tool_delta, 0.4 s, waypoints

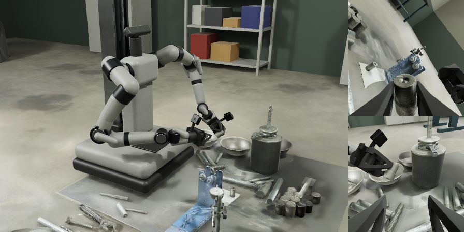R 160 672 1574, 76 15 63, 63 6 -77, 50. L 254 717 1711, 21 2 -98, -56 -82 -13, 27. Base. Camera 947, 0 34 94, 100 0 0

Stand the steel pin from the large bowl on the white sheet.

R500500500500500500501 L489520529504522455473 B500500500
